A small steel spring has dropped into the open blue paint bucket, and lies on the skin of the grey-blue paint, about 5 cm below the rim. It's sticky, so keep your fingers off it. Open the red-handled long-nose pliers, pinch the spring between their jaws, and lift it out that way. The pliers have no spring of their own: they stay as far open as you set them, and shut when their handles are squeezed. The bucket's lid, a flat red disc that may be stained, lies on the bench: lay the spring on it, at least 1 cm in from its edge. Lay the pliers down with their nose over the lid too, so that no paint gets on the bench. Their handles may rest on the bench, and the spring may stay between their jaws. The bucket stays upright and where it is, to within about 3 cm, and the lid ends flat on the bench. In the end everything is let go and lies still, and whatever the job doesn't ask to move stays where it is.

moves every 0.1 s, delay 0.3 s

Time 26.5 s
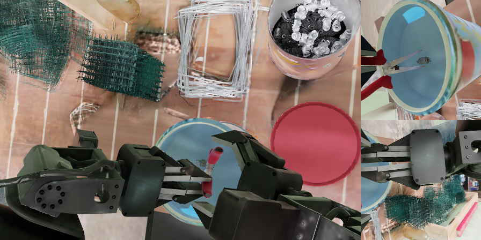C573 R476609237420555523528500596077e581524195 L475615231565575489531487594015e370592209

R502502497500500500487
R502500496500500500487
R502499495500501500491
R501499496500500500489
R501499496499500500491
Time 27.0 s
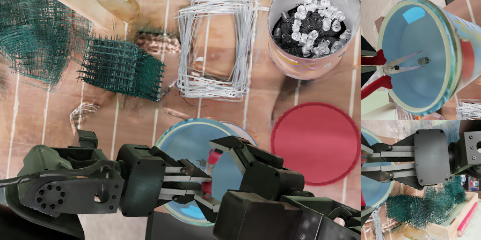C573 R477609236420554524528500596064e581524195 L475615231565575489531487594015e370592209

R501500497499500500486
R501500499500500500490
R500500500500500500492
R500500500500500500492
R501500500500500500492
